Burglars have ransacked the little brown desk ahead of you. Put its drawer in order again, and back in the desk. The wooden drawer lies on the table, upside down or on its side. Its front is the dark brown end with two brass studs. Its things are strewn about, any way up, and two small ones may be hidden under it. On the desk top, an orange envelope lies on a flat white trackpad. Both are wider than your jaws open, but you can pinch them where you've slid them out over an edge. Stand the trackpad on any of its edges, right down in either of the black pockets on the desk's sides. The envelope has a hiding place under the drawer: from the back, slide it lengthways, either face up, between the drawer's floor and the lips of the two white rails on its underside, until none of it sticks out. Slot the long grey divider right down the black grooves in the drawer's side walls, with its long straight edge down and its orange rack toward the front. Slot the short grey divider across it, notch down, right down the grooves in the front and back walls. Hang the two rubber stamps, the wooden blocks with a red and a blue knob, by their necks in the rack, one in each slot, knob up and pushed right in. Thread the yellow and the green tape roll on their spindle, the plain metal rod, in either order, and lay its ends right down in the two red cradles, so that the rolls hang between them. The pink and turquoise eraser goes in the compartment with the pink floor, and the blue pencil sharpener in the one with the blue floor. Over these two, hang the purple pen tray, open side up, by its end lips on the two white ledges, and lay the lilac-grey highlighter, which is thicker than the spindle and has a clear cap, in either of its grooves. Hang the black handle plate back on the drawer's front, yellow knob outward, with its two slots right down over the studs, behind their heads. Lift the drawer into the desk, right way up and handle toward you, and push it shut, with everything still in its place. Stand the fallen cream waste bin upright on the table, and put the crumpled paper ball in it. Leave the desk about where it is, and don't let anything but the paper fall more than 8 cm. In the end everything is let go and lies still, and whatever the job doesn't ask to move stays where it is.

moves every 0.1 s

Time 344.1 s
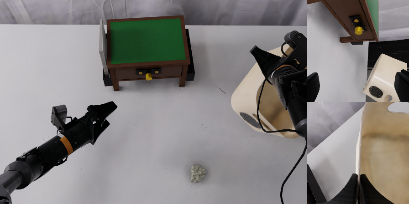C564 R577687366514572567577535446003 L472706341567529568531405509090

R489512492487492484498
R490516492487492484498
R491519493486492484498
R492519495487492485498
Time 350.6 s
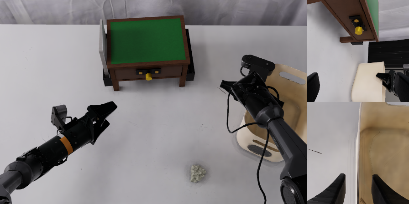C564 R570711357531587538588490453031 L472706341567529568531405509090

R482453480502499502500
R478460475503497506511
R475467471504496509511
R473473469504495511505
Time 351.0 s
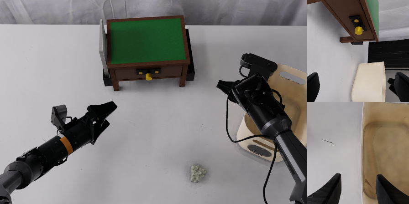C564 R563699348524588542589498455041 L472706341567529568531405509090

R480483477502496508500
R479491476501495508510
R476495471499494509510
R471496467499493511505
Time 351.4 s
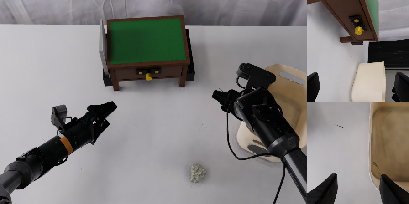C564 R556697339513590542590507458051 L472706341567529568531405509090

R477495477500495508500
R478504479498495507508
R477513477495495506508
R475519473493494507500
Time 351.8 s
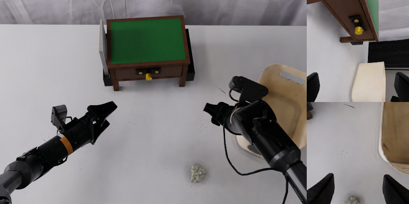C564 R549700331504592538592512461058 L472706341567529568531405509090

R480513480495495505500
R482516482494496503507
R482521482492496502507
R480528479490496502500
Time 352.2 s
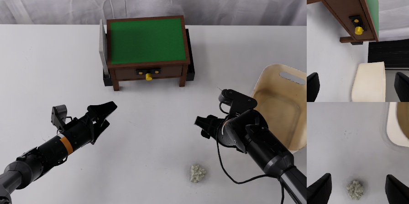C564 R544705325500595531592512464065 L472706341567529568531405509090

R484524484492497502500
R485526485491497501506
R484529484490497500506
R483533482488497499500
